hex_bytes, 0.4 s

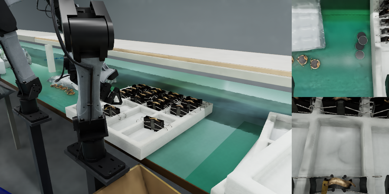R -140 300 786, 45 67 59, 80 0 -60, 98. L -338 77 1059, 34 87 35, 75 -2 -67, 98. Camera 400, 0 35 94, 100 0 0

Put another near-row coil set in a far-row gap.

7C17FA8A58177F8800000800800800800800800000
